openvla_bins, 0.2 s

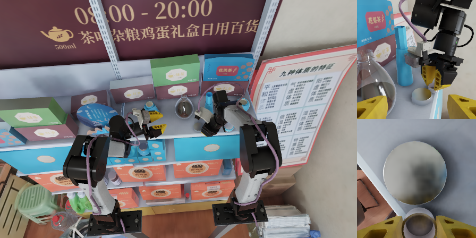R 134 49 989, -31 36 88, 55 -68 48, 27. L -70 8 880, 94 -31 13, 33 78 -53, 49. Camera 867, -3 -57 -82

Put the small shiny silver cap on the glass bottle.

122 122 117 136 123 138 0 124 135 115 128 138 143 130
